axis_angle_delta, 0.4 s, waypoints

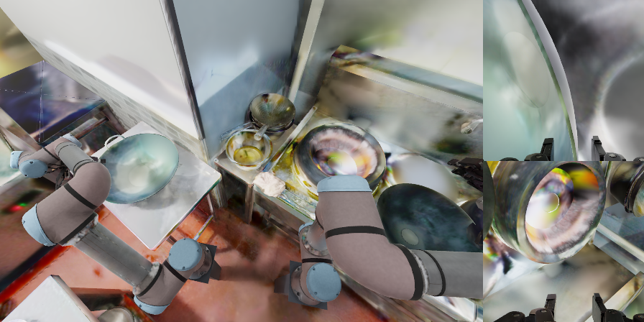R 397 -629 468, 81 17 -56, 30 71 64, 38. L 360 882 143, 51 -53 -67, -2 78 -63, 38. Camera -82 24 1027, 55 10 -83, 18 -98 0

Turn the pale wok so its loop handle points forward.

right position: 0.0 0.0 0.0; gripper: 3.8
left position: 0.2 -0.4 -0.2; gripper: 0.0
